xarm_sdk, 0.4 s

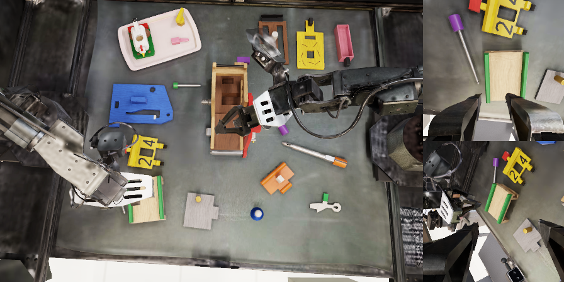R -29 3 235, -10 77 -63, 41 -54 -73, 62. L -173 220 111, -1 -2 -100, 15 -99 2, 33. Camera -225 26 863, 25 2 -97, 5 -100 0
right.set_servo_cartesian([-28.9, 3.1, 235.5, -130.5, -15.3, 20.4])
right.set_gripper_position(840)
left.set_servo_cartesian([-173.1, 220.1, 110.7, 178.7, 0.6, 8.5])
left.set_gripper_position(444)

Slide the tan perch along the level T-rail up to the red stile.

right.set_servo_cartesian([-32.7, 3.5, 248.4, -128.9, -15.6, 20.4])
right.set_gripper_position(848)
left.set_servo_cartesian([-174.9, 228.7, 96.7, 179.7, 0.4, 9.4])
left.set_gripper_position(447)
